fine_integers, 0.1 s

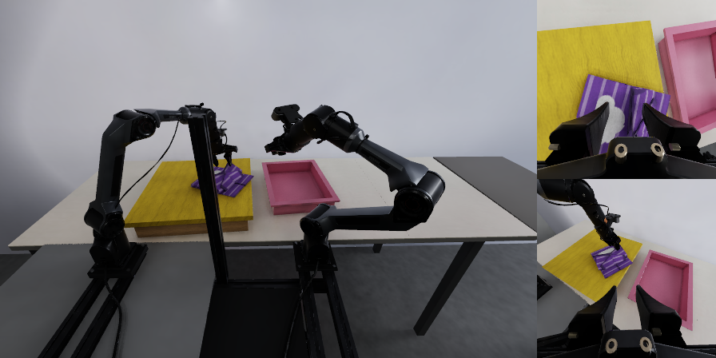R 167 -195 317, 67 42 -61, 53 -85 -1, 31. L 394 24 157, 25 -18 -95, -21 -97 13, 54. Camera -518 -143 622, 86 -2 -52, -3 -100 0
16687,-19530,31748,-25148,-7123,-12383,3102,39400,2431,15702,29398,-2823,4000,5427

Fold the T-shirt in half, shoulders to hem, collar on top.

16678,-19526,31744,-25151,-7120,-12371,3200,38722,1777,14602,27486,-4702,2960,6063
